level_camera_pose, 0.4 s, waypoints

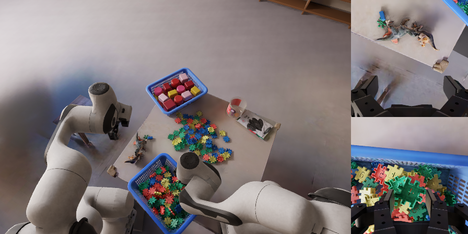R 59 1056 247, -1 100 -1, 76 0 -65, 41. L -263 908 464, -2 100 2, -8 2 -100, 85. Camera 1217, 1 86 51, 100 -1 0
R515764312499600499576500435041 L434727366498600502492502400085

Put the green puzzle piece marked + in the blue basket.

R506775294500600500567500425001
